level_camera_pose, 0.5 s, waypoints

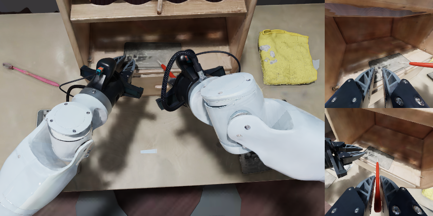R 42 586 247, -32 78 53, 86 0 51, 9. L -75 630 314, 35 45 82, 92 0 -39, 19. Camera 835, 1 96 30, 100 -2 0
R511646312468578553586500551009 L481658328535545582592500461019

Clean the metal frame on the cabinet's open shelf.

R508646315468579552586501551000 L482658329535546582592500461019
